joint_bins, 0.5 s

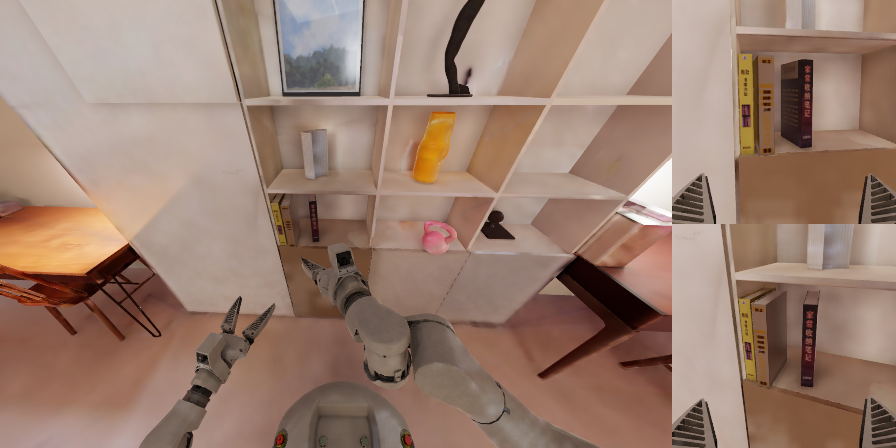R joints -53 -27 -47 -150 40 -50 -55, 465 67 298, 88 34 -34, 36 -93 0, 119. L joints 89 18 -6 -83 -23 -42 -22, 420 308 108, 98 -21 -3, -21 -98 0, 119. Base. Camera 52 25 717, 81 1 -59, 0 -100 0

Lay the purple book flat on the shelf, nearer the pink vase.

128 128 128 128 128 128 128 253 128 128 128 128 128 128 128 252 147 125 127
